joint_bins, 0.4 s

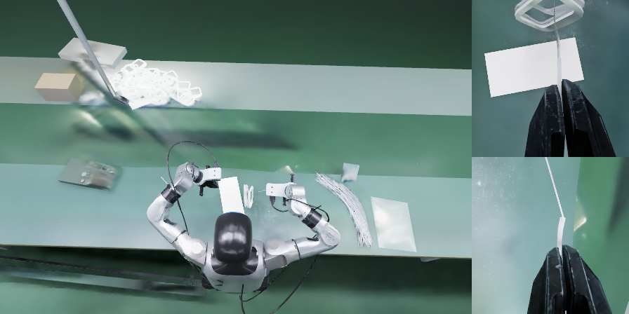R joints -70 -93 38 -36 16 52 71, 285 -197 222, 49 7 -87, 87 -1 49, 0. L joints -98 72 -61 -4 -46 49 -78, 284 88 222, 2 -60 -80, -100 -5 1, 0. Camera -150 6 1191, 51 0 -86, 3 -100 1

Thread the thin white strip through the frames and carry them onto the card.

127 129 126 127 130 132 127 0 128 128 128 129 128 127 127 0
